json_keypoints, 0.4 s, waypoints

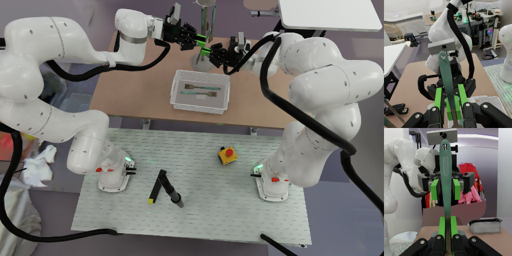R 432 -20 274, 2 97 26, 100 -2 0, 9. L 431 -10 331, -2 -97 -26, -100 2 -1, 27. Camera -258 -5 980, 40 2 -91, 6 -100 0
{"right": {"points": [430.4, -135.9, 243.1, 417.7, -19.7, 273.7, 447.0, -20.2, 273.8]}, "left": {"points": [433.3, 105.4, 361.8, 407.1, -9.9, 330.7, 454.4, -11.1, 331.0]}}

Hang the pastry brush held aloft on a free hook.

{"right": {"points": [430.2, -135.9, 243.1, 422.3, -19.7, 273.7, 442.3, -20.0, 273.7]}, "left": {"points": [434.9, 99.6, 359.5, 409.3, -15.9, 328.6, 456.3, -16.8, 328.9]}}
